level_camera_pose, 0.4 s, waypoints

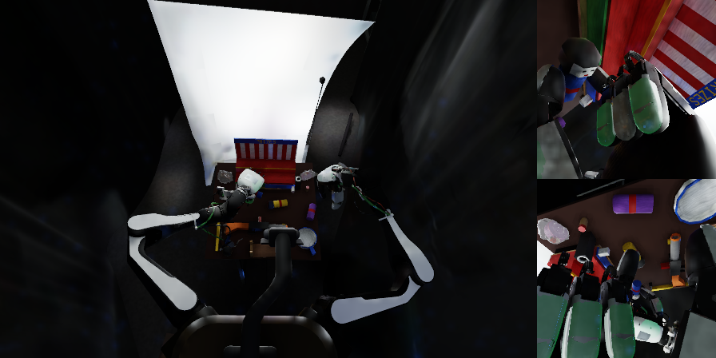R 240 944 503, -45 72 -53, 42 -36 -84, 52, tips 45 109 70, 47 33 76, 21 76 6, 35 74 -11, 48 72 -25. L -58 1045 596, 39 92 7, 38 -22 90, 25, tips 32 -95 72, 31 -44 75, 20 -73 13, 36 -71 1, 49 -73 -16. Camera 1123, 1 84 54, 100 -1 0
R560736376455572447542464416052t500500500i500500500m500500500r500500500l500500500 L486761399539592507538478590025t500500500i500500500m500500500r500500500l500500500

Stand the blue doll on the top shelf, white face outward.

R560736376455572447542464417050 L491753408530590532561456566000
